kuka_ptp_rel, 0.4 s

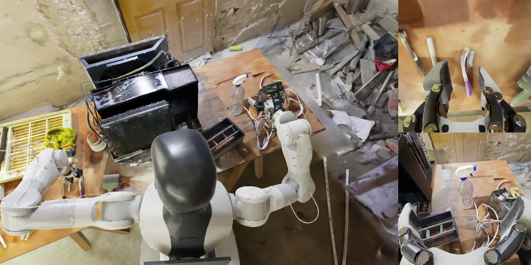R joints -56 -30 107 -123 -17 12 79, 448 -339 408, 93 27 -25, 28 -96 0, 126. L joints 75 20 -38 -100 -20 -3 -55, 238 574 39, 1 0 -100, 17 -99 0, 41. Camera -185 -46 1226, 49 -2 -87, -4 -100 -1

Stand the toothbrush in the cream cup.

L: PTP_REL {A1 1.05, A2 -2.21, A3 0.45, A4 0.64, A5 1.36, A6 1.14, A7 1.46}
L: GRIP(0.0)
